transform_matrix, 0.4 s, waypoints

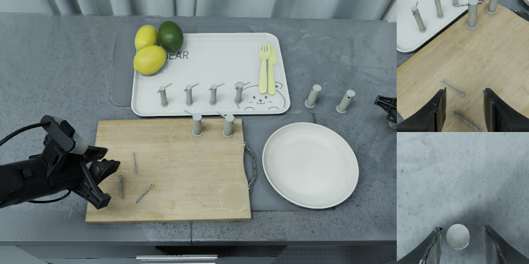R 449 -422 56, 57 -30 -77, -45 -89 1, 35. L 278 182 140, 54 -52 -66, -70 -72 0, 29. Camera 5 11 705, 51 2 -86, 3 -100 -1
right matrix: 0.687 -0.452 0.569 0.449 -0.341 -0.892 -0.297 -0.422 0.642 0.010 -0.767 0.056; gripper: 0.035
left matrix: 0.472 -0.696 0.541 0.278 -0.460 -0.718 -0.523 0.182 0.752 -0.002 -0.659 0.140; gripper: 0.029

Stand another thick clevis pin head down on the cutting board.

right matrix: 0.683 -0.451 0.574 0.453 -0.339 -0.893 -0.297 -0.421 0.647 0.008 -0.763 0.050; gripper: 0.036
